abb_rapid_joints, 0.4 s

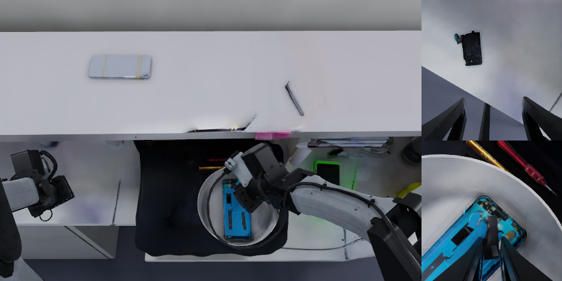R joints 37 104 57 -16 -4 -7, 316 -62 30, 31 32 -89, 70 -71 -1, 21. L joints 22 109 45 -6 -4 -9, 321 450 -39, 29 19 -94, 53 -85 -1, 61. Camera 5 42 856, 49 -3 -87, -1 -100 3
T_ROB_R: MoveAbsJ [36.5,104.1,56.7,-16.3,-4.0,-7.1], vmax, fine, tool0;
T_ROB_R: g_MoveTo 21.4;
T_ROB_L: MoveAbsJ [21.9,108.6,44.9,-6.3,-3.8,-9.1], vmax, fine, tool0;
T_ROB_L: g_MoveTo 61.4;

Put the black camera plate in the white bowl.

T_ROB_R: MoveAbsJ [37.2,104.2,56.6,-16.1,-3.3,-6.7], vmax, fine, tool0;
T_ROB_R: g_MoveTo 30.4;
T_ROB_L: MoveAbsJ [30.2,128.5,60.3,-2.8,-1.5,-4.3], vmax, fine, tool0;
T_ROB_L: g_MoveTo 60.8;
